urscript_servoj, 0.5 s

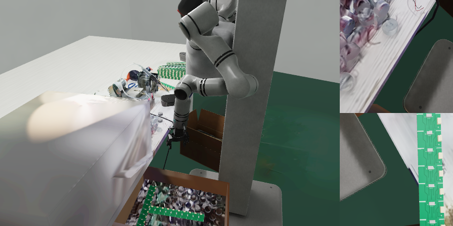R joints -5 67 -122 -126 -130 -78 159, 124 -328 57, -1 0 -100, 89 -46 -1, 30. L joints 46 -99 120 126 148 64 -128, 66 201 11, 15 -27 -95, -85 -53 1, 58. Camera -219 1145 721, 28 -83 -49, -95 -32 0
servoj([-0.0943, 1.1760, -2.1342, -2.1908, -2.2661, -1.3527, 2.7724]) # right
rq_move(135) # right
servoj([0.8044, -1.7352, 2.0989, 2.1991, 2.5878, 1.1184, -2.2373]) # left
rq_move(26) # left

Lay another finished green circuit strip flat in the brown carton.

servoj([0.1359, 1.3559, -2.2559, -2.2345, -2.3497, -1.5445, 2.7549]) # right
rq_move(255) # right
servoj([0.5308, -1.8070, 2.1168, 2.2708, 2.6207, 1.3999, -2.3027]) # left
rq_move(25) # left
